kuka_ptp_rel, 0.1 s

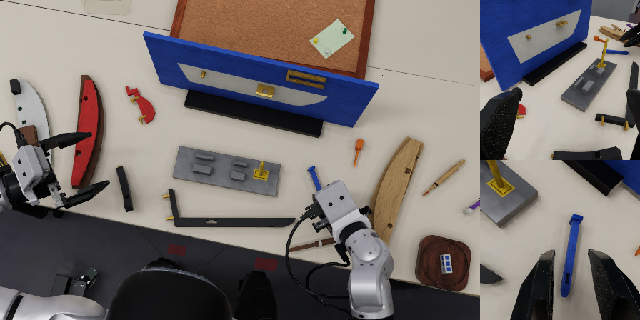R joints -5 -42 0 -27 13 46 35, 289 -165 48, 65 44 -62, 65 -74 15, 27. L joints -20 103 -69 -2 -93 -51 -52, 246 216 160, 59 -78 -21, -80 -60 0, 81. Camera 82 -54 940, 26 5 -96, 20 -98 0

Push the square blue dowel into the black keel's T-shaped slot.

R: PTP_REL {A1 -0.11, A2 1.31, A3 -1.35, A4 -0.22, A5 1.04, A6 2.31, A7 -0.70}
R: GRIP(28.4)
L: GRIP(81.6)
